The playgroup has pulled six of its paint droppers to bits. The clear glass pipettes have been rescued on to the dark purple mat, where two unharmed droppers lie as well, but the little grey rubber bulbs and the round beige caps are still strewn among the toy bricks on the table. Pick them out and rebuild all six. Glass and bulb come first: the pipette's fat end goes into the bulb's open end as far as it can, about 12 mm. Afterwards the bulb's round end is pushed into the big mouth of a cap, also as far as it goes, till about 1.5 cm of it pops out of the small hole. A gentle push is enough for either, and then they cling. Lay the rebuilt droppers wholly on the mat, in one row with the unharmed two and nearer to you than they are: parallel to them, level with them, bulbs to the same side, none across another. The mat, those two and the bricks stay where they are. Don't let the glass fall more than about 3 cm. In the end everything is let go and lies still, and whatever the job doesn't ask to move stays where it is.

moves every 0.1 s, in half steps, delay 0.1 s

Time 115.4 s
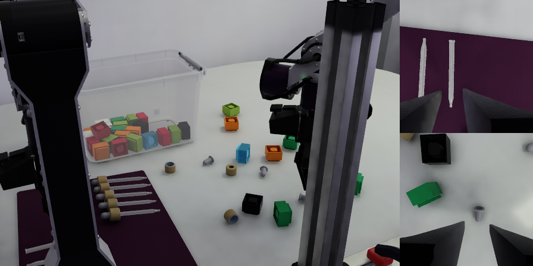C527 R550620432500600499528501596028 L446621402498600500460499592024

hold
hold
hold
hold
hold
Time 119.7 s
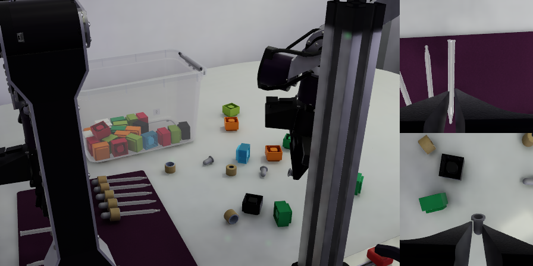C527 R542616433489599509507492599010 L446620400499600498485502599005

R425490491519466515491 L499490510506608500496
R427496491519466513491 L499490512506606500496
R429500491519466511491 L499490512506606500496
R427500491521466508491 L509488511504576494496
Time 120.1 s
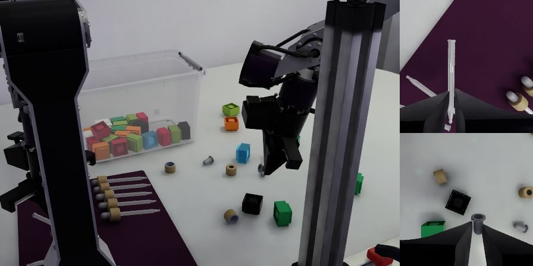C527 R529613432476595519486478597010 L446620400500600498561502579005

R427502489523468508491 L517484513501544488497
R427502489523468508491 L523482514501536484496
R429504489523468506491 L523482514503534484496
R429504489523470506491 L523484512503534484496
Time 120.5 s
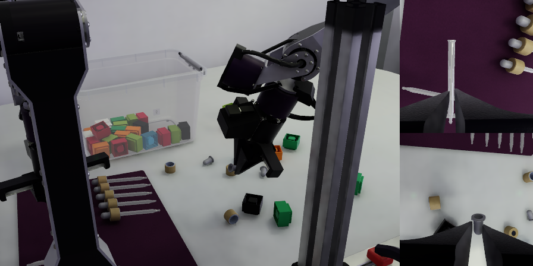C527 R515612432466590527468461586010 L449618400508600495586496552005

R429504489525470506491 L523484510503536484496
R429504489527470506491 L525484512503536484496
R429504489526472504491 L525484512505534482496
R429506489526474504491 L525484512507534481496
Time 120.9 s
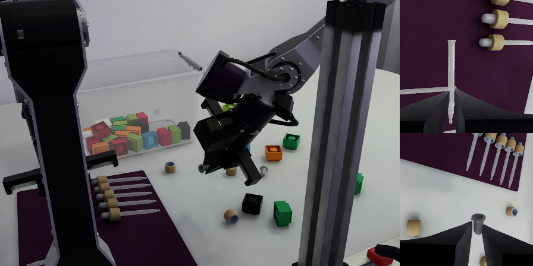C527 R502611431455582535454445570010 L454616399518598490595486528005

R427506487526474504491 L523484512507534481496
R429508487528474502491 L523482512507534481496
R429508485528474502491 L523484512509534481496
R436512481528476502491 L523486510509530481496
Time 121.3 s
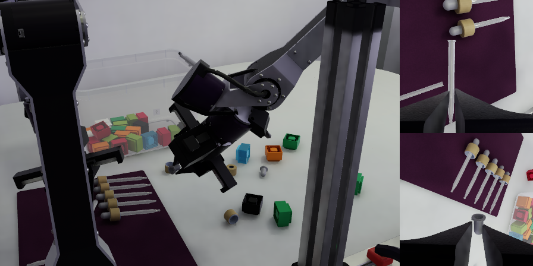C527 R488610430446573542445432548010 L458615399528595485596473504005

R446514478524480502491 L521486510509526483496
R460516477518486501491 L515488511507520487496
R474512476510492499491 L515488513509520487496
R482508473 L517488513509520487496
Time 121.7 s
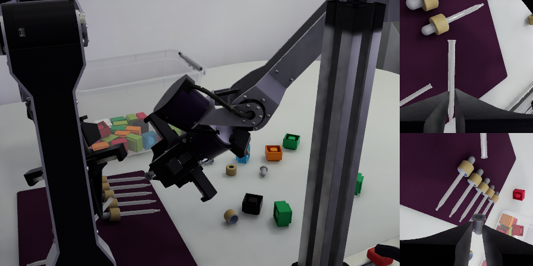C527 R479611426440566546441425530010 L462613399535592481592462486005

R486504473 L515488511509518489496
R490504479 L511488511507512491496
R493506482 L511488511507510491496
R493506484 L511490511509514489496
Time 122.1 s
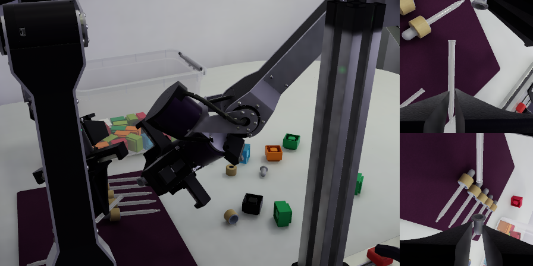C527 R477612423440565546441425529010 L464612399539590479587456475005

R493504484 L511490511509514489496
R493504482 L513490511509514489496
R495504486 L511490511509512491496
R497506490 L507490510508504497496
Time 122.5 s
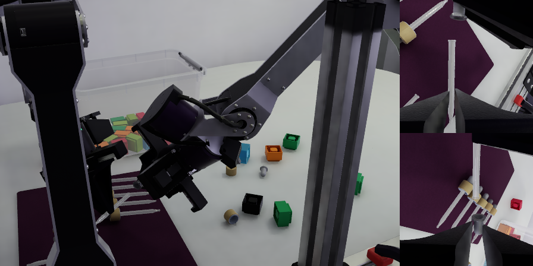C527 R475612420440565546441425529010 L466612399544587477580451466005

R500504496 L503492512
R500504498 L501492512
L501492510
L501492510
L501494508
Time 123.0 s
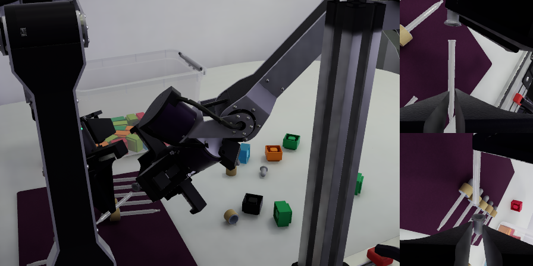C527 R475612419440565546441425529010 L467611399544587478579451464005

L500496506
L500498504
hold
hold
